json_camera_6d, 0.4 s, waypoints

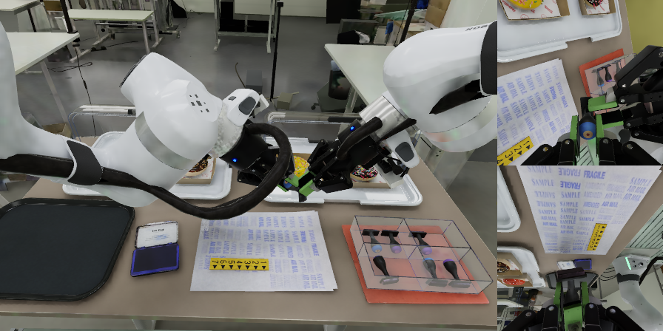R 115 42 585, -67 61 42, 9 63 -77, 23. L 81 34 578, 70 49 52, 71 -42 -57, 23. Camera 573, 3 -78 -63
{"right": {"position": [0.115, 0.042, 0.585], "rotation": [0.741, 0.476, 0.473, 0.088, 0.630, -0.772], "gripper": 0.023}, "left": {"position": [0.081, 0.034, 0.578], "rotation": [0.064, -0.765, 0.641, 0.709, -0.417, -0.569], "gripper": 0.023}}

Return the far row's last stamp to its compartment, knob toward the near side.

{"right": {"position": [0.108, 0.046, 0.589], "rotation": [0.739, 0.478, 0.475, 0.086, 0.632, -0.771], "gripper": 0.024}, "left": {"position": [0.081, 0.034, 0.578], "rotation": [0.064, -0.765, 0.641, 0.709, -0.417, -0.569], "gripper": 0.000}}
